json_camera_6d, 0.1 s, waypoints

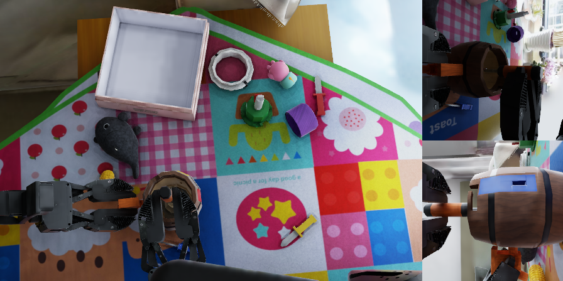R -73 93 957, -13 -96 23, -99 13 -2, 20. L -148 116 1050, 88 2 48, 11 97 -23, 16. Camera 1115, 0 -23 -97
{"right": {"position": [-0.073, 0.093, 0.957], "rotation": [0.014, 0.232, 0.973, -0.992, 0.126, -0.015], "gripper": 0.020}, "left": {"position": [-0.148, 0.116, 1.050], "rotation": [0.470, -0.257, -0.844, 0.107, 0.966, -0.234], "gripper": 0.016}}

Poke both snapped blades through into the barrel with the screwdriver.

{"right": {"position": [-0.072, 0.090, 0.957], "rotation": [0.015, 0.230, 0.973, -0.992, 0.124, -0.014], "gripper": 0.000}, "left": {"position": [-0.148, 0.116, 1.050], "rotation": [0.474, -0.258, -0.842, 0.110, 0.966, -0.234], "gripper": 0.000}}
